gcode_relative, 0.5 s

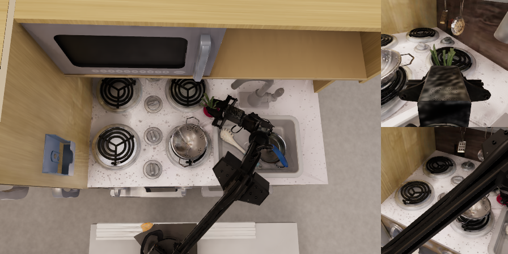R 391 -121 110, 49 82 -30, 86 -50 3, 18. Camera 149 2 917, 22 -7 -97, -1 -100 7

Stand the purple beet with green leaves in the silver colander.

G91 G1 X-4.8 Y-7.5 Z30.2 A0.0 B-0.1 C-0.1 S0.0
